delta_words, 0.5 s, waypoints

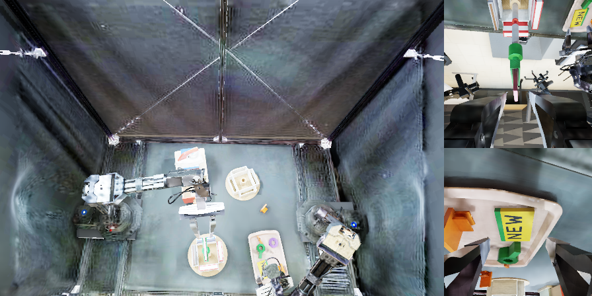R 217 1211 -10, -17 82 54, -96 0 -29, 61. L -42 915 114, 10 69 -72, 99 -2 12, 28. Camera 1256, 2 90 44, 100 -2 0

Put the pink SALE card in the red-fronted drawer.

R right 0 L left 1 down 14 near 11 tipaway 0
